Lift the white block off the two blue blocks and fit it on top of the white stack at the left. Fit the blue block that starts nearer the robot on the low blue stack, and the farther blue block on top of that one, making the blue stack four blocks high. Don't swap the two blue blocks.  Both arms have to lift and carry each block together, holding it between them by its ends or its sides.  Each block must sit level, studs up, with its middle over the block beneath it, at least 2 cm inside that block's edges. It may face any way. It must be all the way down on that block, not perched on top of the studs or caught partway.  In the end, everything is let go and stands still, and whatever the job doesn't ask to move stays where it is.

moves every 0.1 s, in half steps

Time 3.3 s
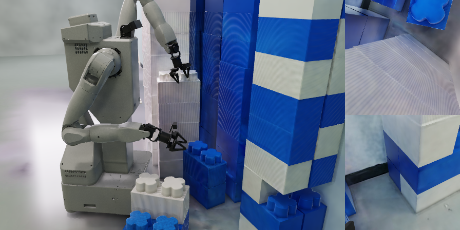C521 R519683627593535491491500400089e360674647 L518621745532595499428524434089e448480782

R483520476498496502500 L476490500493500507500
R469538453494492503500 L451478497487502511500
R450562423489488507500 L433462497481502514500
R441576414487484509500 L417458495478502516500e401512591
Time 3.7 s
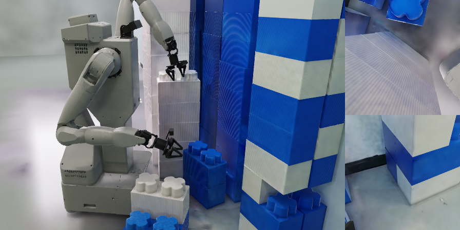C521 R512691617593537497498497400089e355670640 L508617745523597489427510433089e439480789

R437580412487484511484 L411458497476500517500e393522598
R434582410487484511484 L407460494472502519500
R433580414489482511477 L403464494470500519489
R431582413491482511486 L401466496470500519489e385536572
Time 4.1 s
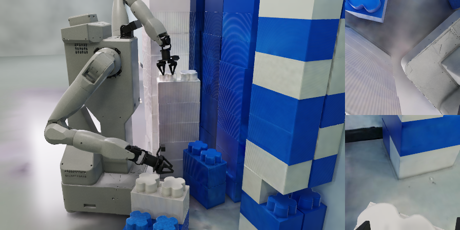C521 R498707599590544505510491401061e347663624 L490611745509595471428487432081e420485806

R431582413491482511478 L395474497468498521489e387544570
R429584415491482511486 L391482495466496522495e388550564
R429584419491482511479e493478454 L391494495464496522491e398552559
R427586421491482513487e500484460 L393502497462494522493e405554550
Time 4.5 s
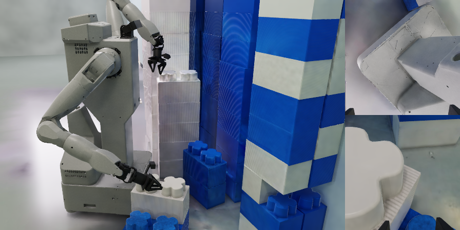C521 R484724582585551514524488404031e343657612 L471609745496587451435460435068e402493816

R428588425491484513479 L405514498464494520491e424552544
R424590429493482513487 L419520496467494515495
R421592432493480513480 L429530495467492515492
R421592432491482513488e520498464 L431534497467490515494
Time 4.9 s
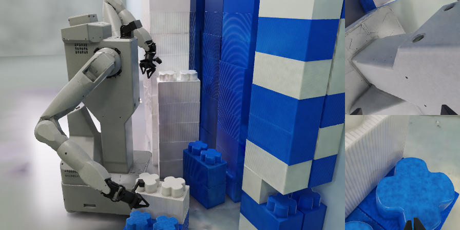C521 R467742568578559523537487408001e345654604 L454615746489571431447437443057e392502824

R421592440493482513500e527504471 L435538497467488513492
R424592444495482513500 L435542497467486513495
R429592451495480513500 L434546499467484513492
R431590451493480513500 L432548499467482511494
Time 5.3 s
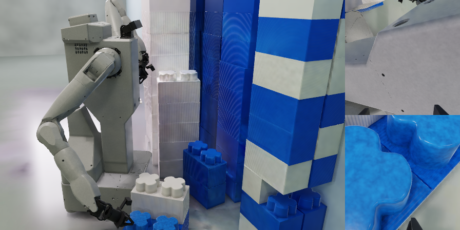C521 R449761559568567531550489414000e350655599 L441624746492554416459421454046e393508830

R443576456493486511500 L435548497467482511493
R450566467495488511500 L437550494467482511500e555558561
R462554480497488508500 L449546495475484509495
R474544487497490506500 L457538492479488506500
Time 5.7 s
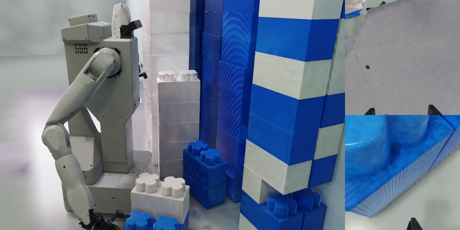C521 R437775554560572534557491418000e357657595 L429633746500536407471411466039e401517840

R495520488498494502500 L479520494488494501500
R508504495 L496504496e521510510
R508498499 Le514494499
R510498501
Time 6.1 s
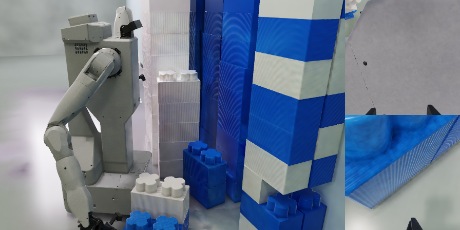C521 R436777553559573535558492419000e359658594 L427635746501533405471410468038e405521843

R508500501
R508500501
R506498499
hold
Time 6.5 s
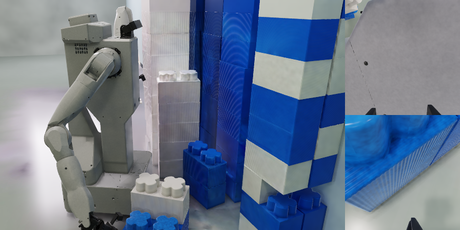C521 R437776553559573535559491419000e360658594 L427635746501533406471410468038e405522843

hold
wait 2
R501518510500496502500 L483522496490496503500
R504536520500490504500 L465542490481490506500
R513548529500488504500 L442562480471486511493e576640575
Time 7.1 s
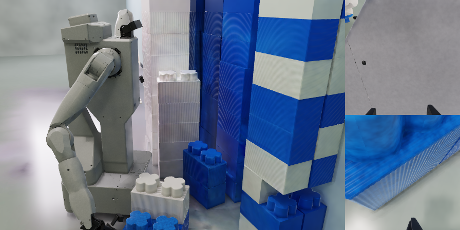C521 R436781556555574538563493423000e363660594 L425638745505527404473408473036e407528847

R523548530500488502500 L427576475467482511493e586678577
R521542530502490502500 L411588471463478514493e582716576
R517536530504490502500 L394604465457472514500e568760569
R509522543506490501500 L381616458453466511494e548802557
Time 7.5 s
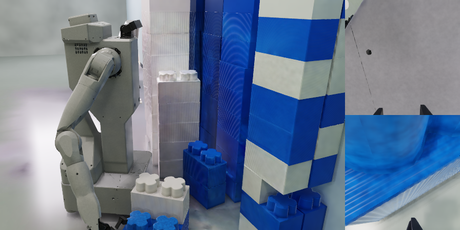C521 R439789561550575543570495429000e372664594 L419647743511516402477404482026e416546855

R501512552508488501500 L366628450449460509500e526838541
R496506559508488501500 L353644443446454506493e500870520
R490508563508488501500 L341658436444448504495e469894495
R484508574510486503500 L351682439445444492490e443900474
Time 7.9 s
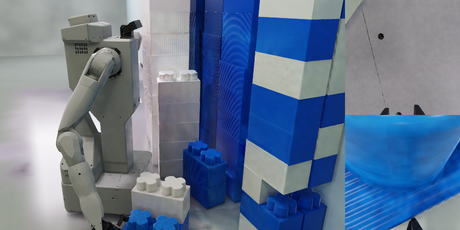C521 R440789569547573550575498434000e372665596 L413656742519504402479403492017e419567859

R480508582512484503500 L361704440446442481492e416904450
R481506584510484503500 L401714442453448469493e411880439
R482504582510486501500 L442722442459452456500e406856429
R483496568510488503500 L484720439466458447500e410826423
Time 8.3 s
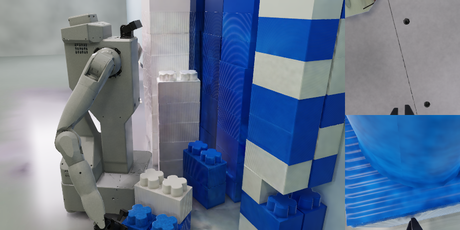C521 R436790582539571559582503442000e369665598 L409668741527493404474403500005e419589859

R484492556510488503500 L524718439474462438500e415796418
R488472515508490501500 L560714437481468434495e421768416
R492452481508494501500 L590704438489472431495e431742413
R493436456508492499500 L616694438495476430500e441718412
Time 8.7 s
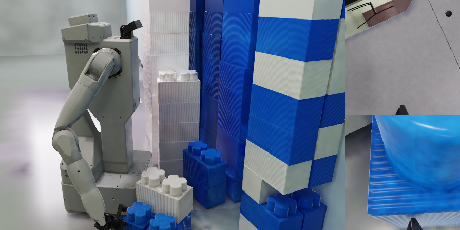C521 R433784587533566567585509449000e366663596 L414685738532481407457410503000e415610854

R497428436506492499500e490460443 L636682438501480432500e451694413
R523424431508492501500e508464439 L646666437505484435500e461674412
R546420435510490501500 L650648438510488439500e471654415
R585426445508490499500 L646628435512492444500e481636415
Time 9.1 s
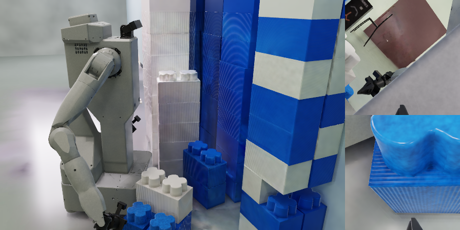C521 R435771576528562573589513455000e367657586 L428702732530475408435424500000e411629846

R620430453508492497500 L638610431515494450500e490620419
R641438467508492495500 L619590423516496456500e496608420
R646446473508494495500 L600572417514500460500e500596422
R645456487506496497500 L579558413512502465500e504584425
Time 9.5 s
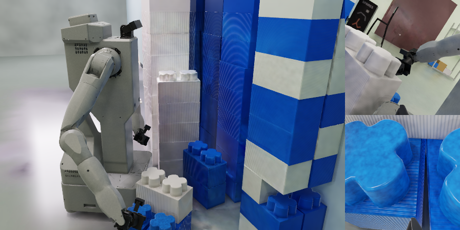C521 R461758568524558578592513462000e384658580 L453722719523477405413451491000e410649832

R650462496506496497500 L561548413513504469500
R652466508506494497500e616516498 L545540415513506472500
R654468514504496498500e623512501 L542534417511508475500e503558433
R643474519504496500500e615510504 L535528428512508479500e496548438
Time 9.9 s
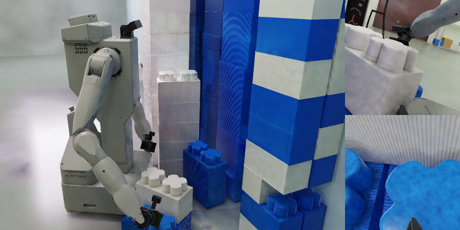C521 R482754569522556580593514465000e400660580 L463729703514482403404472492000e412661820

R631476521e609506509 L524528437510504485500
R592482517e575504508 L494518460505504493500
R553488511e541502506 L497508486
R517496504
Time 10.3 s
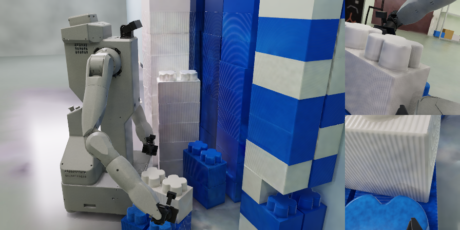C521 R498750571523554581593512466000e412661580 L464731696511485402403478493000e412665814

R492506503
R490506501
R494504503
R496504502
R496502502
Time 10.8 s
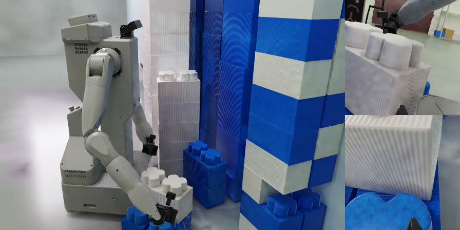C521 R497751571522555581593513466000e411661580 L464732696511485402403477493000e412665814

R498502502
hold
hold
hold
R519500506502498500500 L495512472510508497500
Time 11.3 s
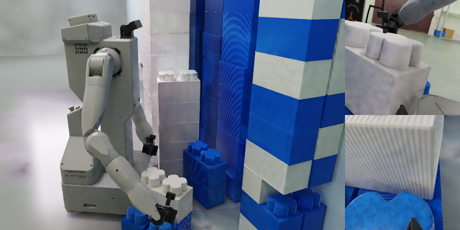C521 R496751571522555581593513466000e411661580 L464732696511485402403477493000e412665814

R535500510 L492522445519516492500
R560498518502498496500 L489528415525522487500
R577494522503498494500 L491526394525524485500
R577494528503498494500 L488526387526526481500
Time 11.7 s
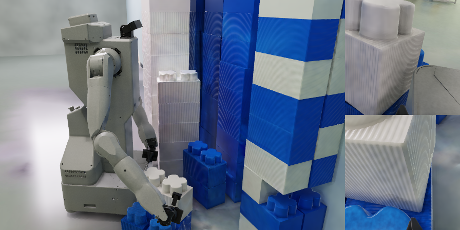C521 R505752575520553582593515467000e422662584 L461742681494508400401486504000e418669807

R570496533504496496500e572496519 L490526388526524479500
R558500538506496495500e564494517 L491526398526522481500
R550502537506498497500 L490524407524520481500
R544500536506496497500 L489520417520518482500
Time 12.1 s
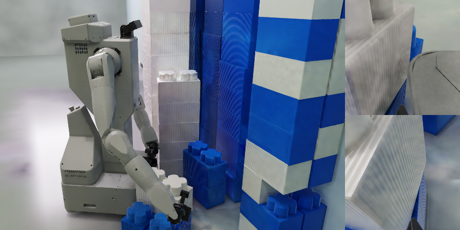C521 R514754582518550584594515471000e434662588 L458748663481528406402497518000e424675796

R536502538506496497500 L488520423518516484500
R524500540508496497500 L499516434515512486500
R508502539508494497500 L508512443511508487500
R489502529508494499500 L522502460501500490500
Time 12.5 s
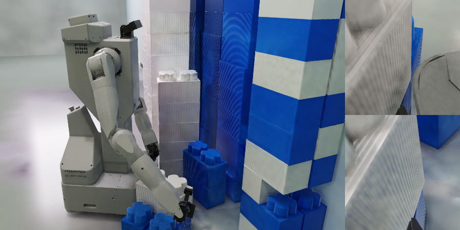C521 R518754590515546588596516475000e439663592 L457751650478539411403504525000e429678786

R474500519506496501500 L528498475491494495500
R475504513e469504487 L519496486492496499500
R477510508 L511496493
R486506497 L507490489
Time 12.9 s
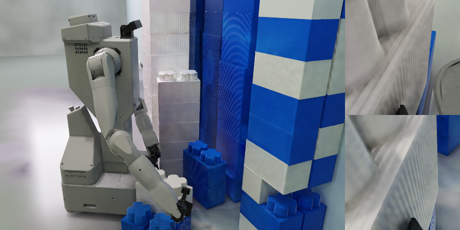C521 R515755595515543589596516476000e435664592 L461752648481537409403506522000e430679784

R484504500 L509488489
R482506504 L511488489
R483508506 L513488487
R483506506 L513488487
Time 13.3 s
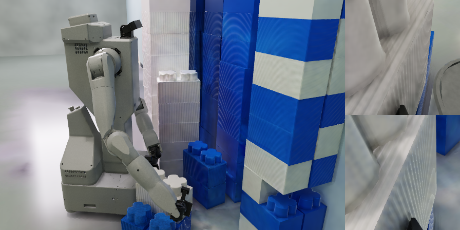C521 R515755595517544588596515475000e433664591 L461752648479537410403505524000e430679783

R482506504 L515488488
R482506502 L515488488
R482504500e497494490 L515488488
R482504500e497494490 L515488488
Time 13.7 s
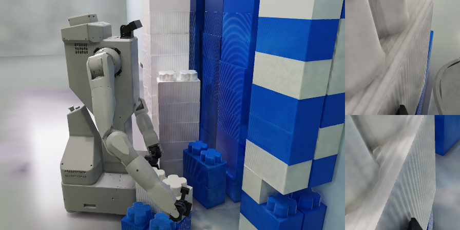C521 R514755594518543588595515473000e432664590 L461752648479538410403505525000e431679783

R482506500500494502500 L515488488
R486506503 L513490491
R491504507 L513490491
R493504507 L513492491
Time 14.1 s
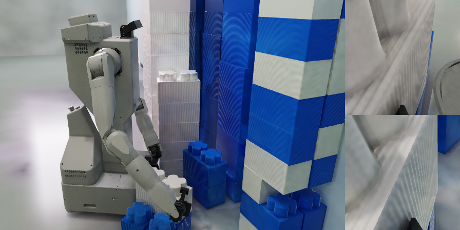C521 R514755594517544588595515474000e432664590 L461752648479538410403505525000e431679783

R493504507 L511492493
R493504507 L511492493
R493504507 L511492493
R493502507 L511492493
R493504507 L511492493
R493504507 L511492491
R493504507 L511492491
R493504507 L511492493
R493504507 L511492493
R491504509 L513490491
R489506511 L515488488
R489498509 L517480486
R491490507 L516470484496496496500
R488474505502496504500 L516454484493494495500
R488464505504494504500 L521440486491492493500
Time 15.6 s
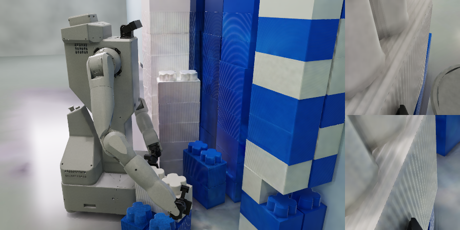C521 R514751594516544588596515475000e428663587 L460748647478538410403505525000e431678784

R488452505504494504500 L523430492491490495500
R486446505504494504500e461476454 L524426496493490495500
R484442506504494502500e460470448 L524424498493490495500
R482442500502494504500 L526424497493490495500
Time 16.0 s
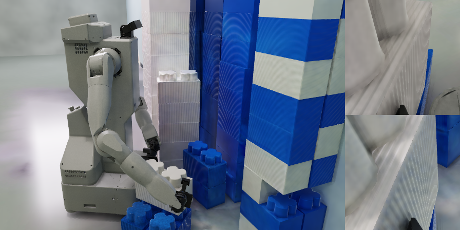C521 R514739594514542589596516477000e422659580 L460736647481537409403507523000e429677789

R484448502504496504500 L528430497494490497500
R489454507506496501500 L528436499494490497500
R489462513504496502500 L528448501496490496500
R491466515e485476471 L528456503496490498500
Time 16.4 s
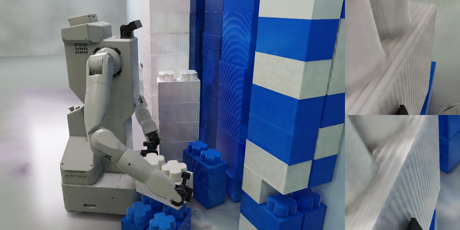C521 R514730593514542590596517477000e417656575 L461726647483536408402507521000e429676793

R491482513e492482479 L528470501496490498500
R489494507504496502500 L526482499498492496500
R491498511504496502500 L524490498498494496500
R491498515504496502500 L522490498498494496500
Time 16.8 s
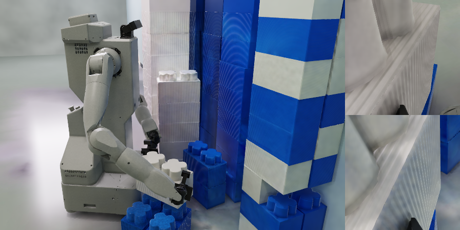C521 R514729593514542590596517477000e416653572 L462725647484536408402506519000e429675794

R492498517504496502500 L522490498498494496500
R492498517504496502500 L522490498496494496500
R491498515504496502500 L522490498496494496500
R491498515504496502500 L522490496498494496500
R491498515504496502500 L522490496498494496500
R491498515504496502500 L522490496498494496500
R491498515504496502500 L522490496496494496500
R491498515504496502500 L522490496496494496500
R491498515504496502500 L522488496496494496500
R491500515504496502500 L522488496496494496500
R491498515504496502500 L522488496496494496500
R496476517506496501500 L528466501496492496500
R498452520506496501500 L533442505496490496500
R503424526506496501500 L543412512496486498500
R507410527508498501500 L550398519498482498500
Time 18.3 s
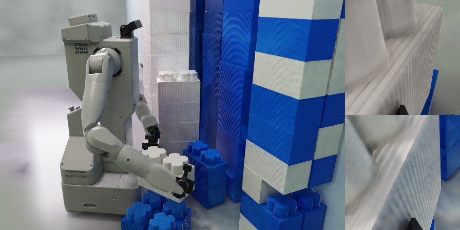C521 R517719594515541590596518476000e414650569 L464714649487536407401504516000e429673797

R510402535508496499500 L551390525498480498500
R509400543508494499500 L549390529498480500500
R512398553508492501500 L545394531498480500500
R512398557510490501500e505466473 L548396533498480498500
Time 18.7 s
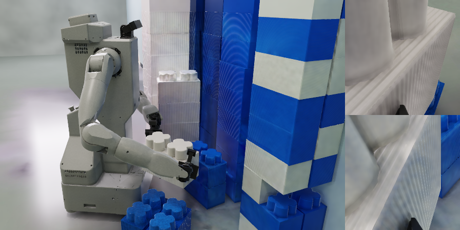C521 R522700599515540590595517476000e412644563 L470693654495536407400500506000e428670804

R515396563510488499500e512470477 L546398537498478498500e508476539
R517392565510486499500 L548400539498476496500e508476539
R517392571510486499500 L549404543497478494500
R520394574510486499500 L549406545497478494500
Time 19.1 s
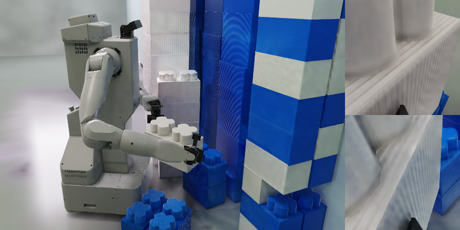C521 R527684607513539591596517479000e414640560 L475675660503534406400498496000e429666810

R520392578512486499500 L545416548499476494500
R519390583514484497500 L541420548499476494500
R517392587514484499500 L535424551497476494500
R517394591514482499500 L532426553497476494500
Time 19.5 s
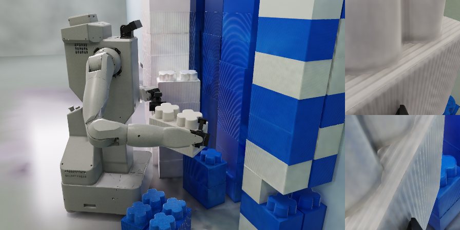C521 R535665618510538592597516483000e422639561 L482655671518532407402498481000e426662817

R516392595514482499500 L530432557497478492500e490470539
R516392595514482499500 L530434557499478492500e492466543
R514392597514482499500 L530436561499480492500
R514394597514482499500 L530438561497480492500
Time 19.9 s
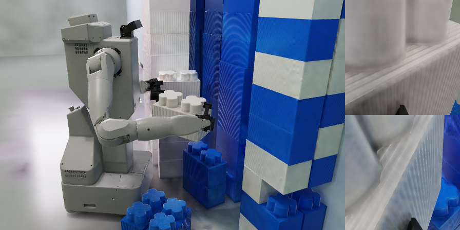C521 R542649632506536593598516488000e432640564 L486639681530529409405500468000e424657824

R509400592512482497500 L524446558497482492500
R505406586512482497500 L521456552499484494500
R500418574512484499500 L519466544500488496500
R497428565512486501500 L518474538500490496500e498460538
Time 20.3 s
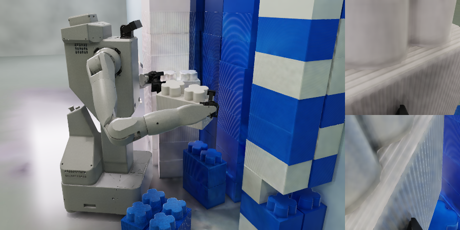C521 R547636643503535594599515492000e442641568 L488628690538526411408501461000e422651830

R489452545512488501500 L514494523502494496500e503470528
R481468532510488501500 L513506513502496496500
R478478522510490501500 L513510507
R480478520508490501500 L513508505
